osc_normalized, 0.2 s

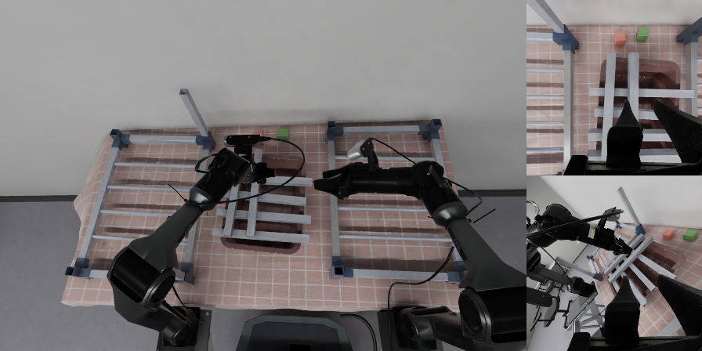R 308 -81 257, 22 88 -42, 66 -45 -61, 49. L 365 101 182, 36 -8 -93, -9 -100 5, 45. Camera 5 -2 941, 42 9 -90, 0 -100 -9

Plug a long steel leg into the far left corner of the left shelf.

[0.000, 0.000, 0.000, 0.000, 0.000, 0.000, -0.01, 0.000, -0.001, -0.014, 0.004, 0.010, 0.002, 0.12]
